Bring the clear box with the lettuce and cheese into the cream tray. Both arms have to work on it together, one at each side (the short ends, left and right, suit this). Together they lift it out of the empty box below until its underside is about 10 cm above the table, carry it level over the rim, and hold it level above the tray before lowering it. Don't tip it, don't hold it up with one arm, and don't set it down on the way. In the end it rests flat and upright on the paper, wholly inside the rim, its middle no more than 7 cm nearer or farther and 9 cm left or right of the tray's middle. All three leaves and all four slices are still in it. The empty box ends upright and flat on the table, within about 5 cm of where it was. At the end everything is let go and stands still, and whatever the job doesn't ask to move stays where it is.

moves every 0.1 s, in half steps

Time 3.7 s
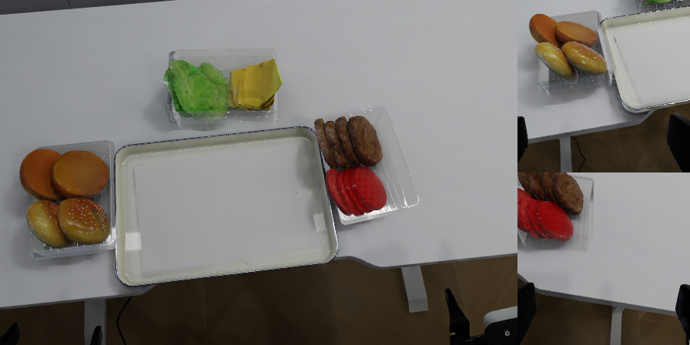C568 R574681283492554584597484519100 L430681268499557582600506497100

R497494508496500502500 L499494508498500500500
R497488514494500503500 L501490516494500497500
R486476541487502507491 L502480546488498495491
R478462566483504509491 L503466573487498493491
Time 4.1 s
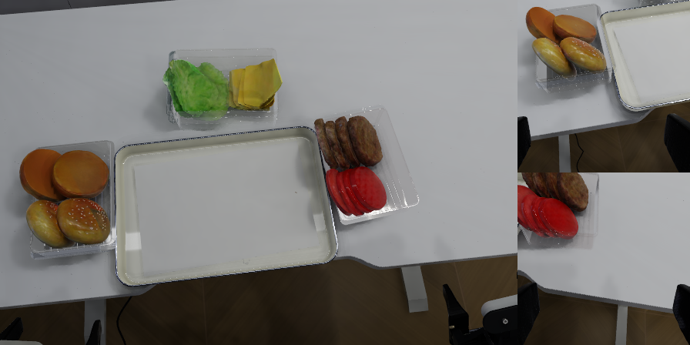C568 R572680286490559580597488521094 L430681271499562578600504498094

R461456601481504508489 L508460607489498493489
R447456622479504508493 L512460628489498493493
R433464637480502504491 L519468642488498495491
R423470640482502504493 L525472649488500495494
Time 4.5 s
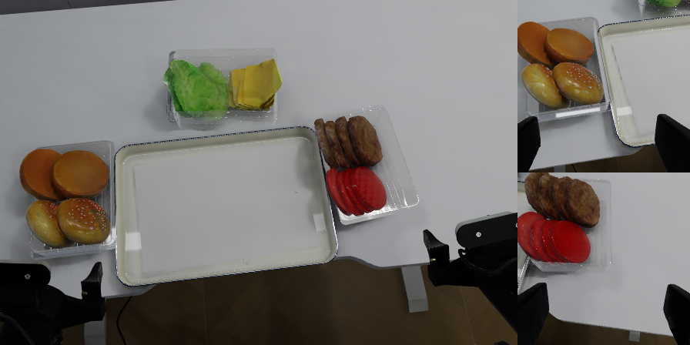C568 R563675304488570570598495521081 L432677290500570571600501499081

R419478641484504503491 L529480649490500495492
R415484639484504501494 L531486649492500497495
R409492636484506501493 L537492646492500497493
R407498634486506499495 L539496646490500497495
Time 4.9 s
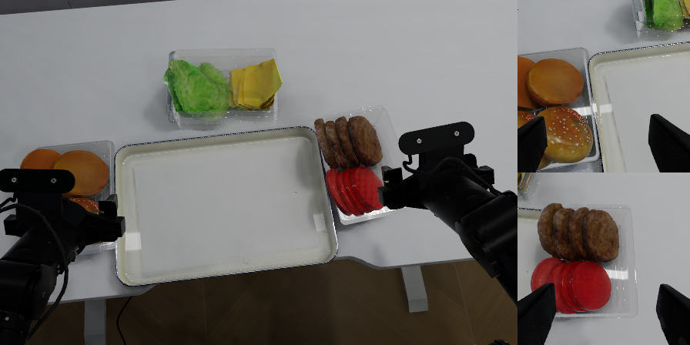C568 R548674326490578561598497520071 L437676314501576565600500499071

R404506630488508499493 L541502644490500497493
R400512625490510497495 L545508645490500499495
R399518619490512497494 L547512641492500499494
R399524615490512497500 L550516639492498499500
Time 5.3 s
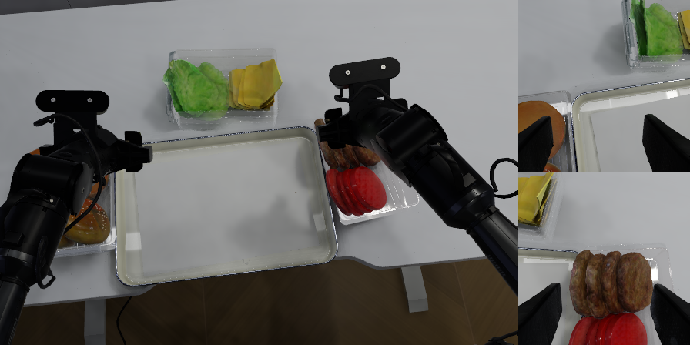C568 R530676347493582556599498516063 L444678338501580560600499500063

R400530605492514497500 L550522629490498501500
R403532598494514497500 L551526623488498501500
R412534582496516498500 L547530607488496501500
R421534569498514498500 L544530592490496501500
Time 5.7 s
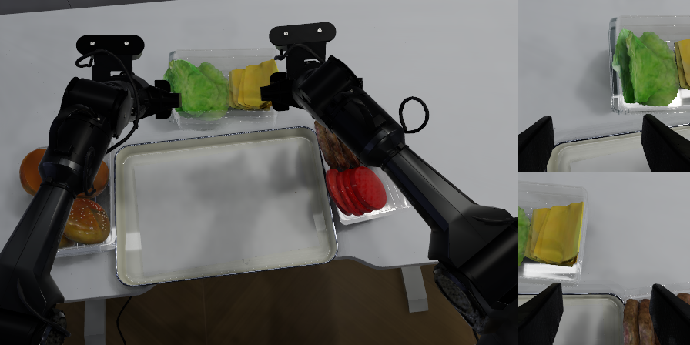C568 R513682362496584553600498509062 L451683358500584555600499501063

R439530551498514498500 L536526570492496501500
R452524540500512498500 L529522555494498501500
R471516528500508498500 L521514536
R484510519500506498500 L516508524
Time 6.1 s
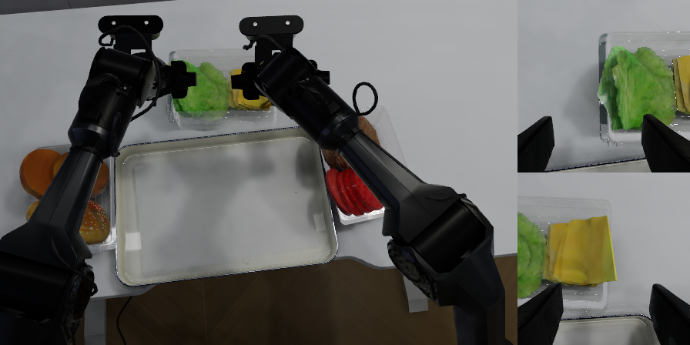C568 R504686367499585553600499505062 L455686366499586552600500503063

R497506512 L511504511
R503504508 L507502507
R505502507 L506500505
R505502507 L506500503
R503502506 L506500503
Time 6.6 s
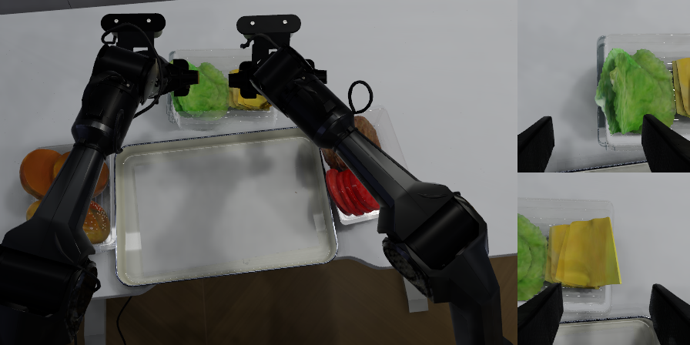C568 R504687368499585553600499504062 L455687367499586551600500503063

R503502506 L506500503
R504500504 L506500503
R504500502
hold
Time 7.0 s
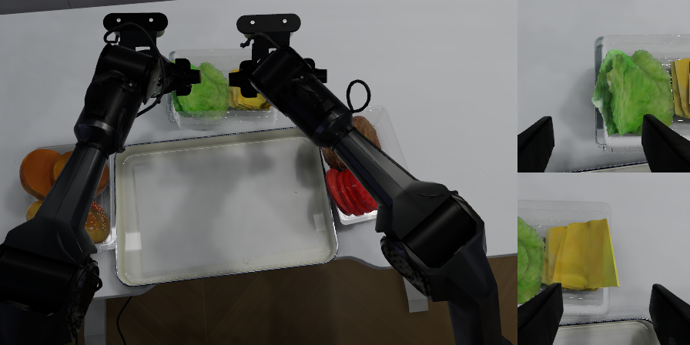C568 R504687369500585553600498503062 L456687368498586552600500503063

hold
hold
hold
R502510500500502500460 L500512500500500500462
R504520502500502500460 L502522498500500500462
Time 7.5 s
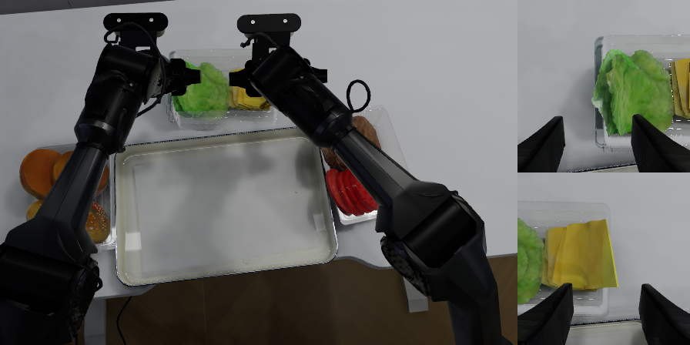C568 R504687369501585553600498502038 L456687368498586551600500503038

R504538502500502500473 L504540498500500500477
R502554502500500500492 L504554498
R502560502 L502562500
R500560502 L502564500
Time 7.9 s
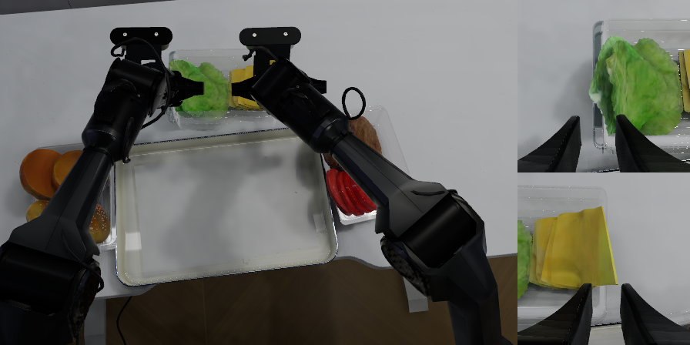C568 R505696369502585552600497501021 L456695367498586551600501503025

R500554502 L502560502
R498548502 L502554502
R498540502 L502544502
R498536502 L500536500
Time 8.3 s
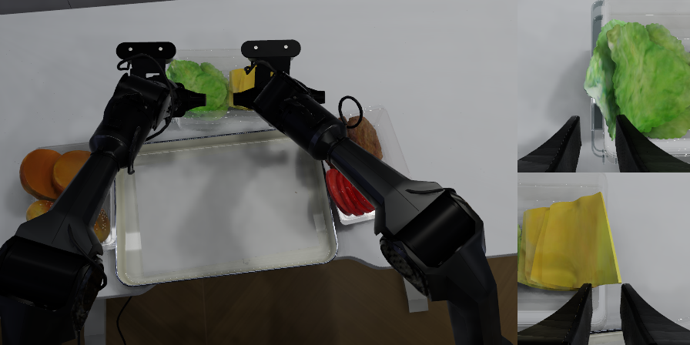C568 R505702369502585553600497501021 L456703367498586551600501503025

R498528500 L500528500
R498524500 L500522500
R500518498 L502516500
R500514498 L502512500
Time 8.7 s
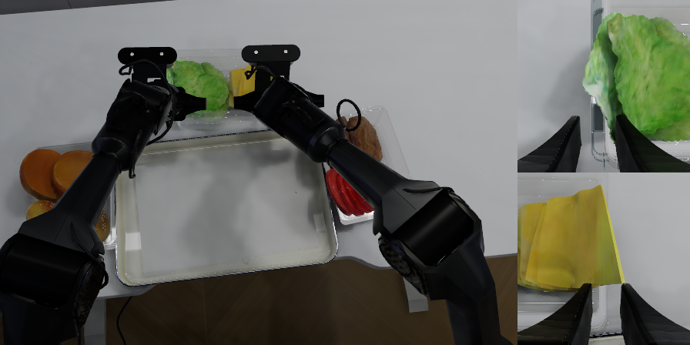C568 R505705369502585553600497501021 L456706367498586551600501503025

R500512498500498500479 L500510498500502500476
R498508498500498502479 L500508498500502500476
R500508498500500500493 L498508498498500500485
R500508498 L498508496498500500486
